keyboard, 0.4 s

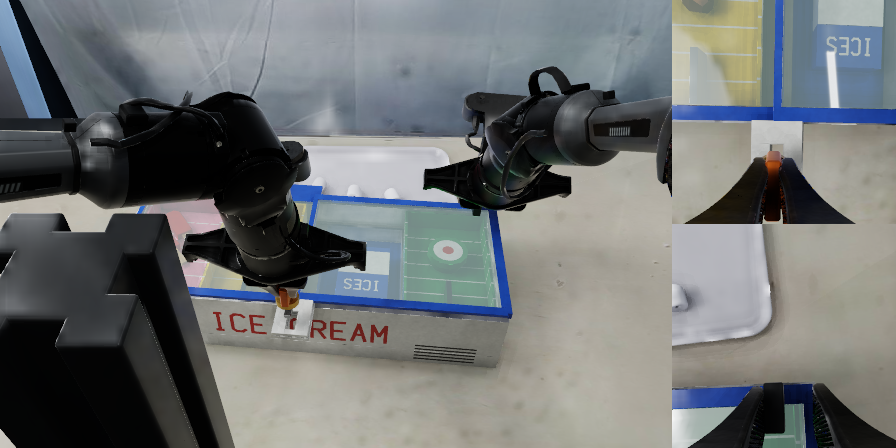R 187 476 584, 6 82 58, 99 0 -10, 25. L -50 441 409, 6 94 32, 99 -3 -10, 8. Camera 592, 0 66 75, 100 0 0

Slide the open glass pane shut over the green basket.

R> r1 x1 L> d2 x8
